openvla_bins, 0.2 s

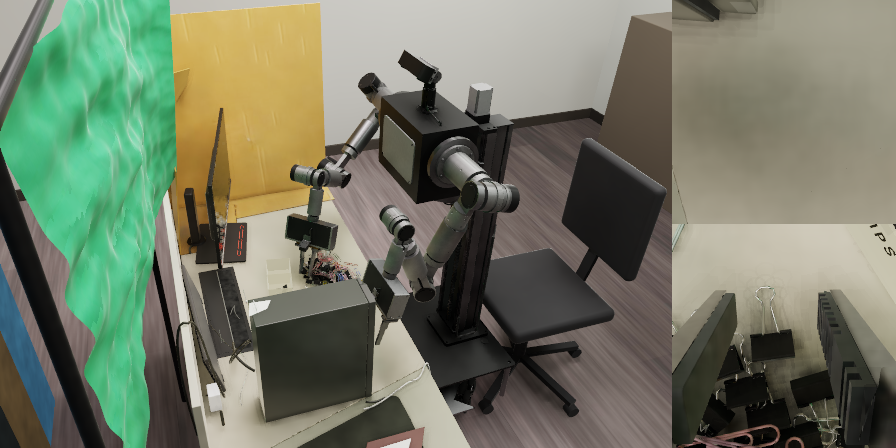R -98 152 1932, -15 95 28, -90 -25 36, 27. L 94 281 1617, -24 85 46, -36 -52 78, 92. Camera 1274, 0 -83 -56

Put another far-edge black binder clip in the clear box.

131 134 134 128 121 123 73 128 128 128 128 128 128 255
